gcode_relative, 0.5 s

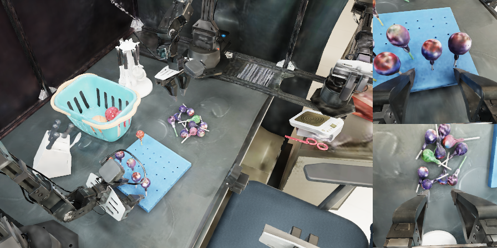R -56 -150 100, -25 9 -96, 22 98 4, 35. L -88 189 24, -24 -79 -57, -95 30 -2, 63. Camera -426 516 782, 31 -60 -73, -89 -46 1

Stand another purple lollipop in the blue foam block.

T1 G91 G1 X1.2 Y-1.8 Z-0.9 A-0.2 B-0.4 C0.1 S33.8
T2 G91 G1 X0.1 Y0.2 Z-0.8 A0.3 B-0.1 C0.0 S62.8
